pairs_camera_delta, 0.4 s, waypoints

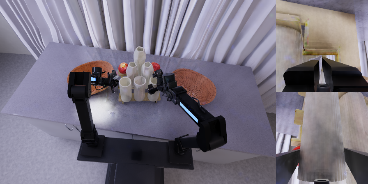R 111 -49 933, -33 -24 91, -91 34 -24, 74. L -123 -63 1059, 83 3 56, -30 -82 49, 0. Camera 990, 2 -53 -85

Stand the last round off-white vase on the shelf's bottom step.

R: position x=-3 y=-5 z=+1 rotation rx=+2.2 ry=-0.3 rz=+0.7 grip=+10 | L: position x=-5 y=+25 z=+13 rotation rx=-5.6 ry=-3.4 rz=+0.2 grip=+1
